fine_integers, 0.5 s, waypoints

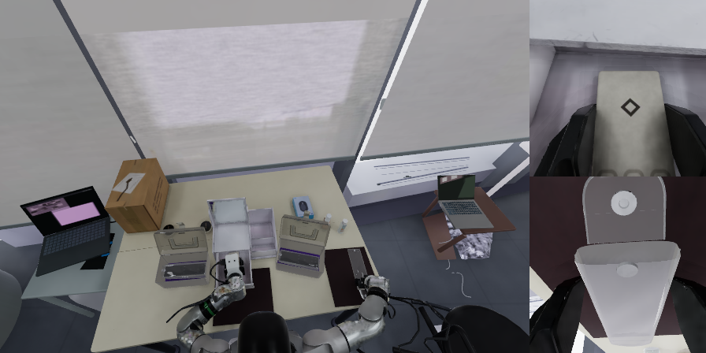R 240 -426 20, 34 -5 -94, 13 99 0, 56. L 347 112 84, 85 9 -52, 11 -99 0, 44. Camera -46 6 1071, 65 -4 -76, -7 -100 0
23968,-42587,2004,1857,27848,-355,5601,34688,11248,8425,-26879,-1462,-15181,4397

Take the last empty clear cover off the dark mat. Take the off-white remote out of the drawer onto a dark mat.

24475,-40621,9297,5849,26394,-1858,3938,34094,11215,11117,-27836,-1510,-13527,2738
